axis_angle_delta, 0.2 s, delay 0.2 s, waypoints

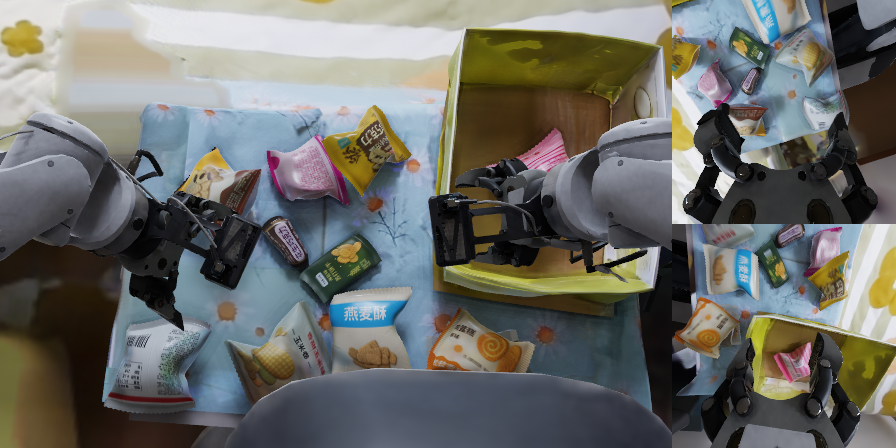R 355 -113 185, -1 45 -89, 98 19 9, 79. L 278 185 169, -20 -45 -87, -95 30 6, 120. Camera 198 33 1054, 16 1 -99, 7 -100 0

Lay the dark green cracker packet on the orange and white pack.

right position: -1.0 6.3 -0.3; rotation: -0.40 -0.09 0.91 4.8; gripper: 7.9
left position: 0.2 5.5 1.7; rotation: 0.26 0.97 -0.01 1.4; gripper: 12.0
